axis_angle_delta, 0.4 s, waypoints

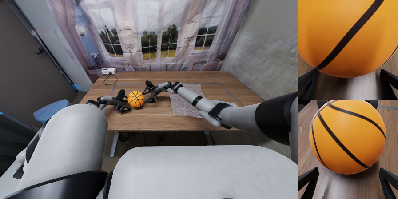R 546 87 57, -20 84 -50, 97 23 1, 89. L 513 201 19, 18 -85 -50, -98 -21 1, 89. Base. Camera 66 60 523, 70 -1 -71, -1 -100 0

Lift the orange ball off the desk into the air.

right position: -0.2 0.8 -0.1; rotation: -0.03 -0.96 0.28 0.1
left position: 0.3 -1.2 -0.1; rotation: 0.01 -0.40 0.92 0.6
base: 0.0 0.0 0.0
